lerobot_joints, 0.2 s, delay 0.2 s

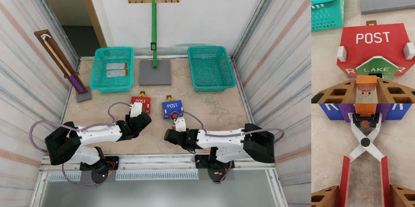R joints 73 71 28 -29 31 57, 154 -119 37, 58 9 -81, 16 -99 0, 52. L joints -60 78 34 -8 -47 -38, 256 109 94, 84 1 -54, -5 -100 -8, 19. Camera -172 -3 950, 49 0 -87, -1 -100 -1
{"right_j1.pos": 72.5, "right_j2.pos": 70.9, "right_j3.pos": 28.2, "right_j4.pos": -28.5, "right_j5.pos": 31.1, "right_j6.pos": 57.0, "right_grip.pos": 56, "left_j1.pos": -60.5, "left_j2.pos": 77.6, "left_j3.pos": 33.7, "left_j4.pos": -8.1, "left_j5.pos": -47.0, "left_j6.pos": -37.7, "left_grip.pos": 21}

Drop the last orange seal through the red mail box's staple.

{"right_j1.pos": 72.5, "right_j2.pos": 70.9, "right_j3.pos": 28.2, "right_j4.pos": -28.5, "right_j5.pos": 31.1, "right_j6.pos": 57.0, "right_grip.pos": 54, "left_j1.pos": -61.1, "left_j2.pos": 78.5, "left_j3.pos": 30.3, "left_j4.pos": 4.1, "left_j5.pos": -50.0, "left_j6.pos": -35.5, "left_grip.pos": 14}
